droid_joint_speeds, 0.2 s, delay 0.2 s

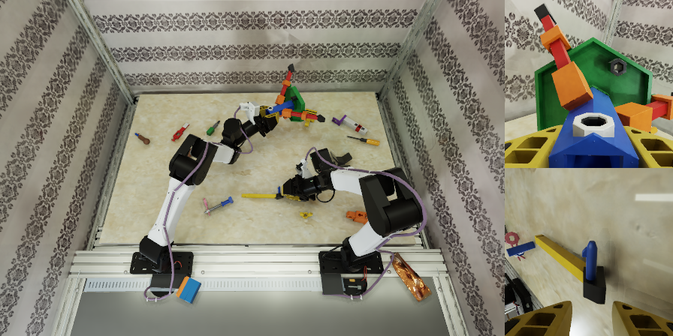R joints 17 91 36 -15 -43 29, 232 -115 43, 2 73 -68, -4 -68 -73, 28. L joints -26 146 89 71 28 -22, 519 -70 150, 53 -83 19, -84 -47 26, 38. Camera -173 -11 966, 49 2 -87, 0 -100 -2

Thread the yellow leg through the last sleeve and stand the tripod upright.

[0.08, 0.07, -0.02, 0.17, 0.03, 0.10, 0.71, 0.00, 0.00, 0.00, 0.00, 0.00, 0.00, 1.00]
